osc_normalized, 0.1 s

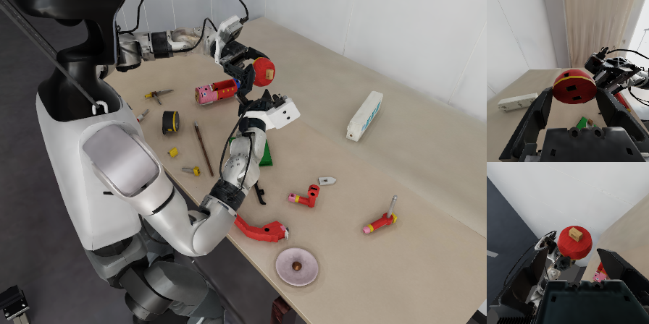R 344 8 212, 61 72 33, 52 -5 -85, 79. L 365 32 218, 25 -96 -9, -96 -24 -12, 62. Camera -66 -547 624, 40 61 -69, 83 -56 0

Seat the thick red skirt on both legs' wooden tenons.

[0.014, 0.006, 0.002, 0.000, 0.000, 0.000, -0.99, 0.000, 0.000, 0.000, 0.000, 0.000, 0.000, -0.22]
